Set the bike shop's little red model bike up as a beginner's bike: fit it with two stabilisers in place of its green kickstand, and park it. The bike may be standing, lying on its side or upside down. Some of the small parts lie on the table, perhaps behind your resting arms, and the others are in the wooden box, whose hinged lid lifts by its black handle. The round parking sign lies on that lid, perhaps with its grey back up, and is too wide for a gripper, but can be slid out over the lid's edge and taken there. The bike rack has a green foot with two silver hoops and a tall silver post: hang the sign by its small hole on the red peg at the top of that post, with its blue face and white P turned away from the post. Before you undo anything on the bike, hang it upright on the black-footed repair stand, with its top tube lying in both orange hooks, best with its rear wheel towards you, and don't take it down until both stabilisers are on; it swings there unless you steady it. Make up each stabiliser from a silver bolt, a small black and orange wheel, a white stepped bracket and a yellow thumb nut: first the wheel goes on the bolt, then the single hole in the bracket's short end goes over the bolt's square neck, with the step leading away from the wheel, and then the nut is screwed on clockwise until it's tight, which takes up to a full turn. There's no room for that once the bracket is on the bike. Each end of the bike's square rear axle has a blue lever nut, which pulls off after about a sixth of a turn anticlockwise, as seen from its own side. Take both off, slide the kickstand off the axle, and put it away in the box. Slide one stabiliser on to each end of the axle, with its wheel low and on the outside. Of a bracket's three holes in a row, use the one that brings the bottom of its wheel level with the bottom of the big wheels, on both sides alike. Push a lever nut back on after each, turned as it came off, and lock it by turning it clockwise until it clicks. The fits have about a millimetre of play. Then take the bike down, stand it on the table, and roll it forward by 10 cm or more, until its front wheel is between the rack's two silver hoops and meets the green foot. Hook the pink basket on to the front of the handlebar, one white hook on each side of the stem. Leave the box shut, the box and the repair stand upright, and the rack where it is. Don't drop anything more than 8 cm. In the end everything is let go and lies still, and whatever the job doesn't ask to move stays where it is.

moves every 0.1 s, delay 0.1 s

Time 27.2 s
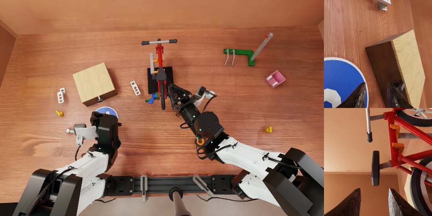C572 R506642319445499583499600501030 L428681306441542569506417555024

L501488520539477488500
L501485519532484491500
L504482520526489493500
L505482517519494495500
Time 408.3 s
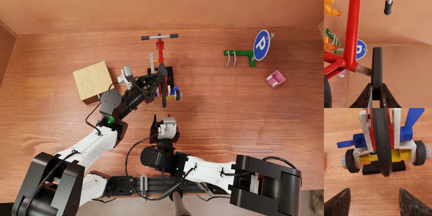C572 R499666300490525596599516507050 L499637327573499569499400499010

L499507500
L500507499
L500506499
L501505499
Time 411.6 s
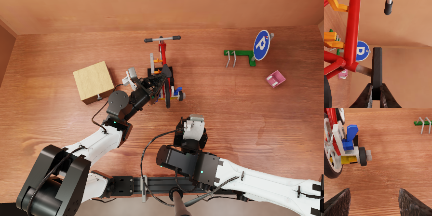C572 R526655293508546589599503490050 L503640328571501570500400501010

R563458489486516508500 L516488510502498499491
R564462493487513503500 L517481514503495499491
R566466496487510498500 L520477516503494498491
R568470504489509496500 L528475515504494498491
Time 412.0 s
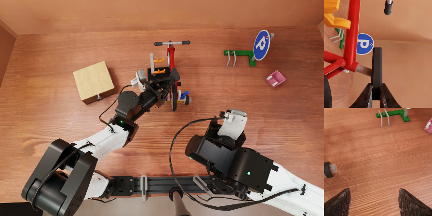C572 R552642290522559577596502471050 L510642327574504567501400504010

R569472509490508495500 L534474513504493498491
R572474514493509495500 L546479503504494498491
R574475517494509494500 L554483494504495497491
R577478517493510493500 L559488488504496497491
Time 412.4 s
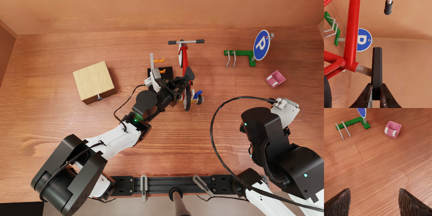C572 R580633292540562567585504447050 L524641325574504567502400504010

R578480518492510494500 L560490487504496497491
R580481517491512495500 L559489489504496496491
R583481516492515495500 L559488489504495495491
R575482515494514497500 L559489489504495496491
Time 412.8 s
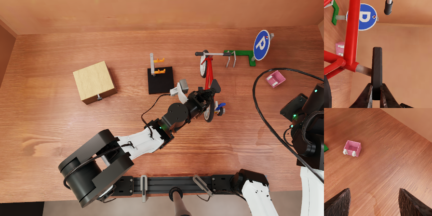C572 R609627296558563551568496427050 L547646315578505563504400504010

R566484513495513498500 L559491487503496497491
R544487510497507499500 L555492488502496497491
R528492509499504499500 L551493490502496497491
R514494507 L541502492502496498491
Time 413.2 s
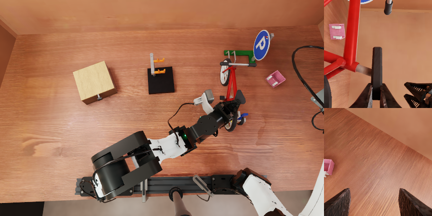C572 R628626299566566537556490418050 L568649306580504560503400502010

R509492506 L533510493501496499491
R507491505 L520506499502496498491
R507490505 L511495505503496495491
R507491505 L506491507501497495491
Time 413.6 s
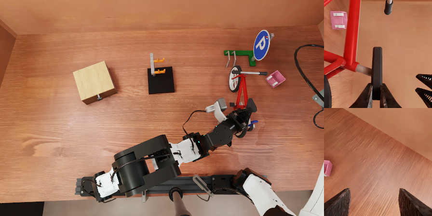C572 R630627300566566536556489418050 L577655302580504560504400501010

R507491505 L505490506501497496491
R505494503 L505490505501497497491
R503497502 L505490505501498497491
R502499501 L505489505500498497491
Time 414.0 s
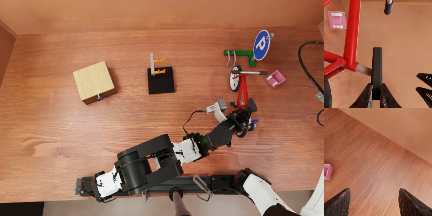C572 R631625301566566536555490417050 L578655302579502561502400500010

L504490505500498498491
L502490504
L501493502
L500496501
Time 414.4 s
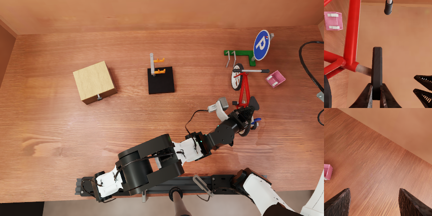C572 R631625301566566537556490418050 L579653303579501562500400501010

L500497500
L500497500
L500496500
L500496500
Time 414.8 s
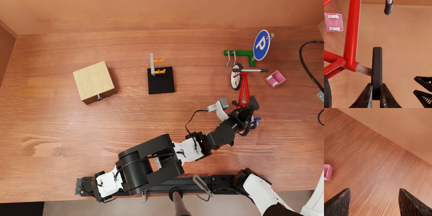C572 R631625301566566537556490418050 L579653304578501562501400501010

L500496500
L500496500
L500496499
L500496499
L500497500
L500497499
L499500501
L497504502
L498506502
L498508502
L498512501500501500491
L498515502
L498517502
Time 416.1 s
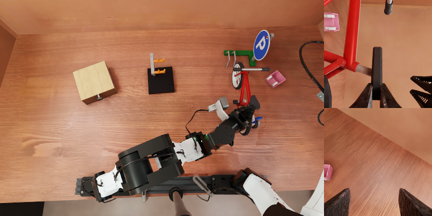C572 R631625301566565537556490418050 L579651304578498562497400499010

L499521501
L499521500499501503491
L499520500
L499519501
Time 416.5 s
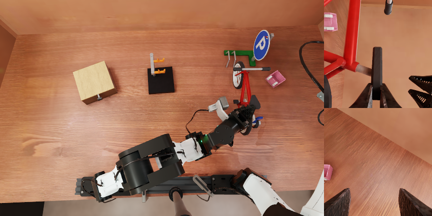C572 R631625301566565537556490418050 L579651304578498562497400499010

L499519501
L499518500499501503491
L499513500
L498506500
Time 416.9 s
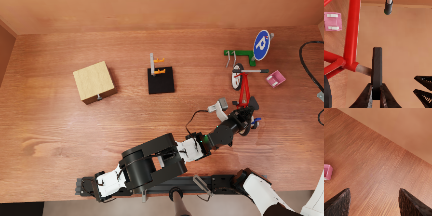C572 R631625301566565537556490418050 L579655303579499562499400500010

L497505500
L497505501
L497505501
L497506501
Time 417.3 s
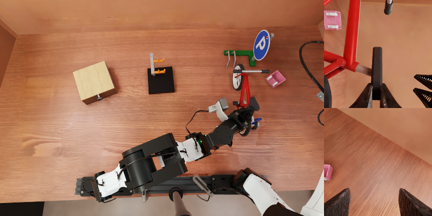C572 R631625301566565537556490418050 L579655303579498561498400500010

L497505501
L498504502
L498504502
L498504502
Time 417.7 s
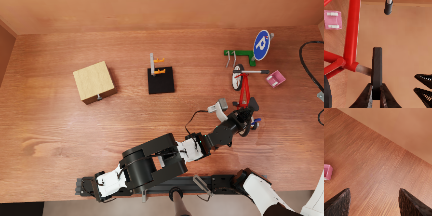C572 R631625301566565537556490418050 L579655303579498561498400500010

L498504501
L498504501
L499504501
L499504501
L499503501
L499503501
L499503501
L499503501
L499503500
L499503500
L499503500
L500503500
L500503500
L500502500
L500502500
L500502500
L500502500
L500502500
L500502500500500501509
hold
L500502500
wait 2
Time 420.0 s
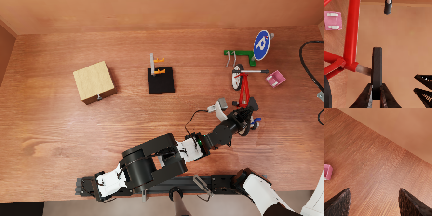C572 R631625301566565537556490418050 L579655303579498561498400499010

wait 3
L503497510500501500500
L506493519500501499500
L506493528
L506493532
L505494533501500497500
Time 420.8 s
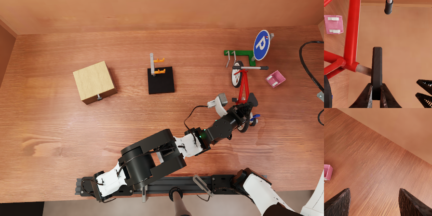C572 R631625301566565537556490418050 L579655310580500560500400500010

L505494533500500497500
L505494532500500497500
L505494533500500497500
L504495534500500496500
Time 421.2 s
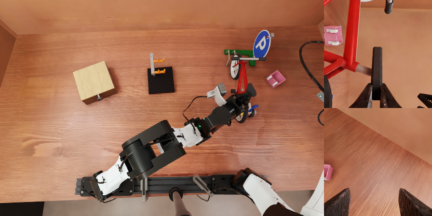C572 R631625301566565537556490418050 L579655319580501560501400500010

L504495536500500496500
L504495531500500497500
L504495526500499497500
L504495519500499497500
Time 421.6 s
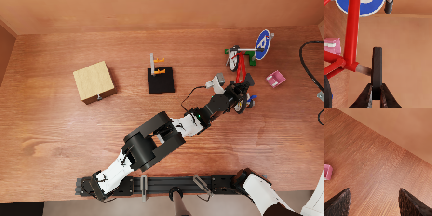C572 R631625301566565537556490418050 L579655328580500560500400500010

L504494516500499497500
L504496514500499497500
L503498513
L501500513
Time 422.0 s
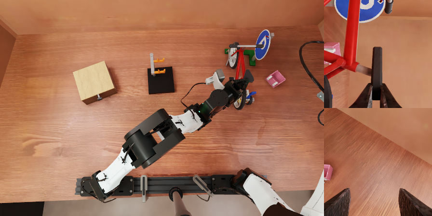C572 R631625301566565537556490418050 L579655332580500561500400500010

L500502512499499498500
L501502511
L501502509
L502502508
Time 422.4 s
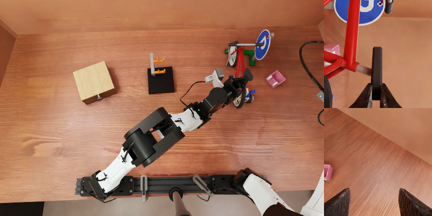C572 R631625301566565537556490418050 L579655333580500560500400500010

L502502508
L502502508
L502502508
L501501505
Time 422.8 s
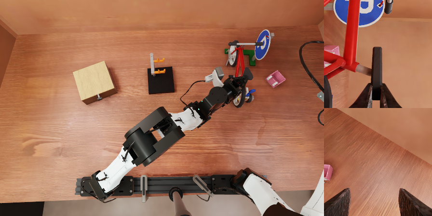C572 R631625301566565537556490418050 L579655335579499561500400500010

L501502502
L501502500
L501502500
hold
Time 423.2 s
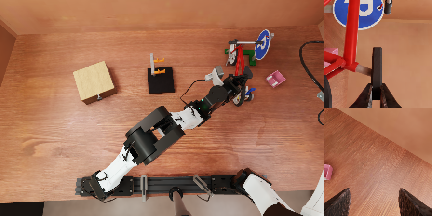C572 R631625301566565537556490418050 L579655335579499561499400500010

L501502499
L501502499
L501502499
L501502499
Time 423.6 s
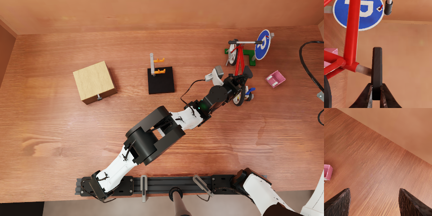C572 R631625301566565537556490418050 L579655336579499562499400500010

L501502498
L501502498
L501500499500500500530
L500498500500500500530
L500494502501500499515
L501487504
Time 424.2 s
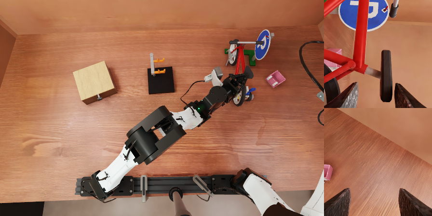C572 R631625301566565537556490418050 L579657336578501562500400502039

L501486504
L500486503
L500487502
L500488502
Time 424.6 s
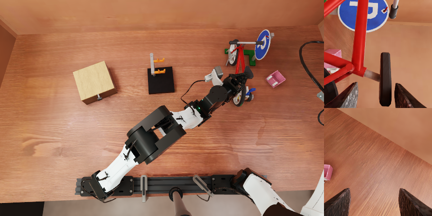C572 R631625301566565537556490418050 L579657337578500562499400501039

L500488502
L500488501
L500489501
L501490500
L501491499
L500492499
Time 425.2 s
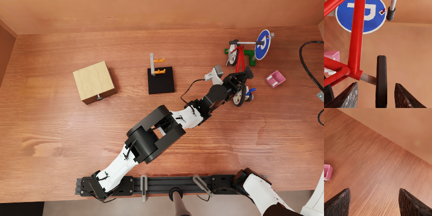C572 R631625301566565537556490418050 L579656337578499562498400501039

L500493499
L500494499
L500494499
L500494499
L500494499
L500494499
L500494499
L500494499
L500494499
L500495499
L500498499
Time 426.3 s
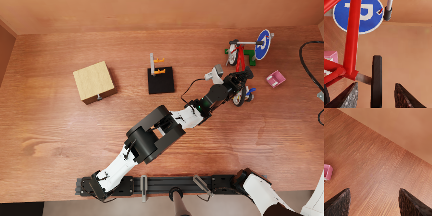C572 R631625301566565537556490418050 L579655337578499562498400500039

hold
hold
hold
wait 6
R496515515499500506469 L491494497500501500500
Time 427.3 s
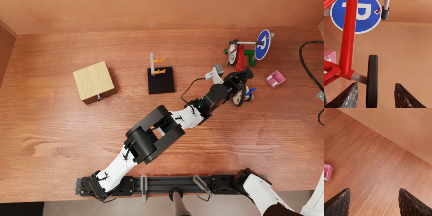C572 R631625301566565537556490418050 L579654337578498562498400500039

R493530530499501512469 L481486494501501498500
R492551545496502518484 L475488494
R489562552494502522500 L474494497
R489566555494502523500 L474497499
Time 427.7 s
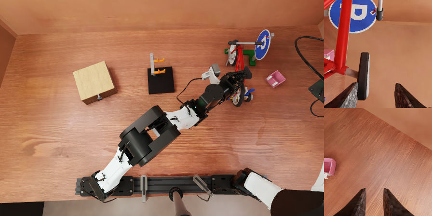C572 R632637310558575531556491418020 L574651335579498561497400500039

R488565556495503523500 L473497498
R490563555495504523500 L472506497
R492563555495504523500 L473518494498500502500
R495556549496504520500 L480523495497500503500
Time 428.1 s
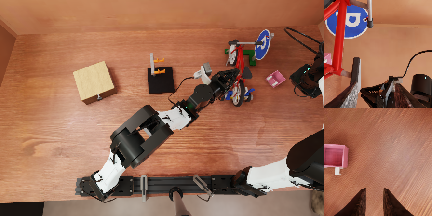C572 R631663329537591518555495416019 L565650335578495562495400497039

R494551543496504518500 L487518498497500502500
R494532534498502513500 L493508499
R496519530501501508500 L495506499
R494506519502500505500 L495507498
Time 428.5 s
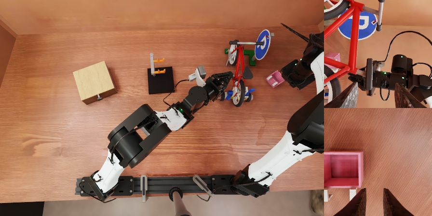C572 R632677340525596513552498415019 L562652335578497562497400499039

R493501511502500503500 L496507499
R491501506 L496507499
R491502505 L496506499
R492502504 L496506499
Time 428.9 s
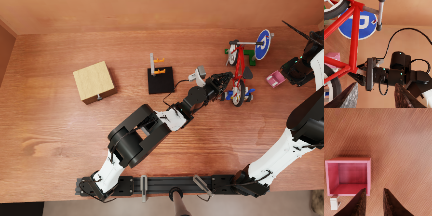C572 R633677342524596514552499415019 L562653335578497562497400499039

R492502504 L497504500
R493502503 L499502500
R496502502
R498502501
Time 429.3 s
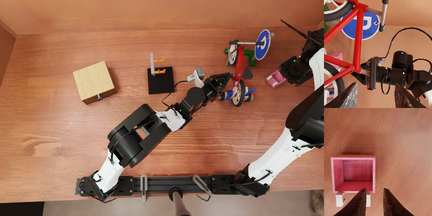C572 R631677343522596514552501415019 L561654334578498562497400500039

hold
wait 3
R505511496499500500500
R508522493498500501500
R510527497
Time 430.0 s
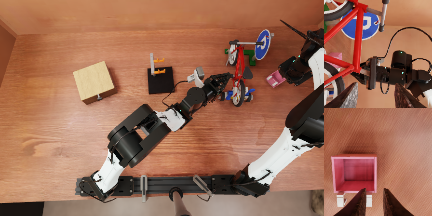C572 R631678344522596515552501415019 L561654334578498562497400500039

R508530498498500501500
R507527498
R507521498499500500500
R505519496
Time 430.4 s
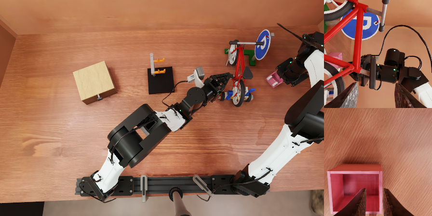C572 R632684346522596516552502415019 L561654334578498562497400500039

R504519494
R503517492
R502516490497499501500
R502516489496499501500
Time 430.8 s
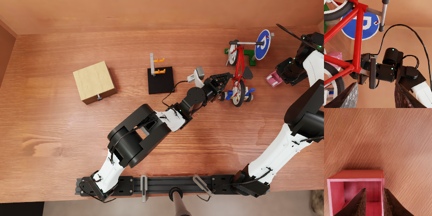C572 R633686348523596517552503415019 L561654334578498562497400500039

R502516489496499501500
R501516488496500502500
R502516488496500501500
R501516489496500501500
R501515489496500502500
R501515489496500502500
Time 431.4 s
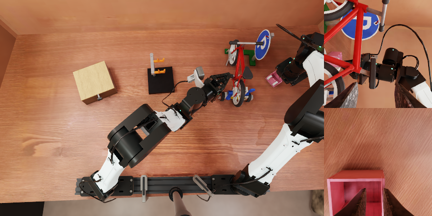C572 R633686348523596518553503415019 L561654334578498562497400500039

R501515489496500502500
R501516489496500502500
R501515489496500502500
R501515489496500502500
R501497496500500500500
R500478504503499498500
R501475505504499498500
R503472507504500498500
R499480499501500499509
R496489494499500500509
R495494491498500501506
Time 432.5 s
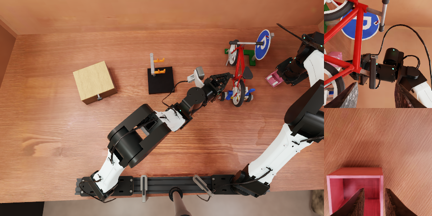C572 R633685347523596516553502415025 L561654334578498562497400500039

R495496490498500501500
R496494492
R497492495
R498489497
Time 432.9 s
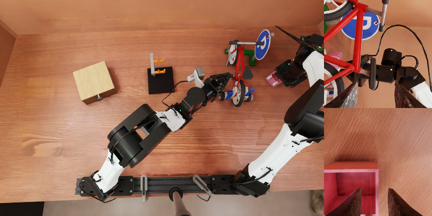C572 R632687345521597513553500415028 L561654334578498562497400500039

R498489497
R498488498
R499488498
R499488499
R500487500
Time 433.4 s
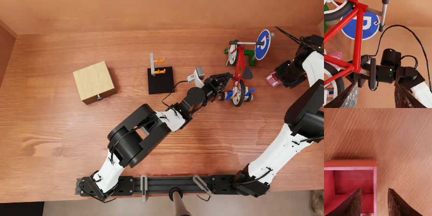C572 R632687344521597512553500415028 L561654334578498562497400500039

R500488501
R501491501
R500496501
hold
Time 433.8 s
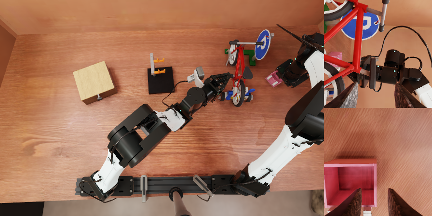C572 R632684345522597514553501415028 L561654334578498562497400500039

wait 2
R507504505500499499500
R514507510501499499500
R514507512502499499500
R514506513503499498500
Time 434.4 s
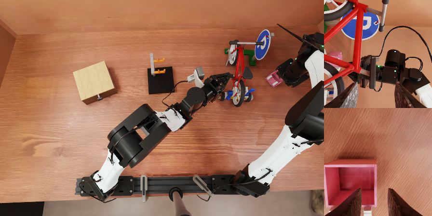C572 R633683346522596516553502415028 L561654334578498562497400500039

R508516507500499500500
R503524502
R502526500498499501500
R500528496496499502500
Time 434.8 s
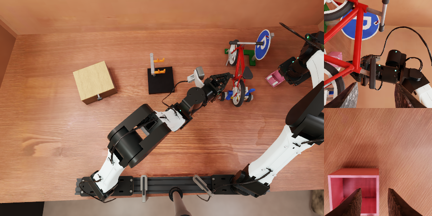C572 R634684347524595518553503415028 L561654334578498562497400500039

R500524496496499502500
R501522497496499502500
R501522498496499502500
R501521499497499502500
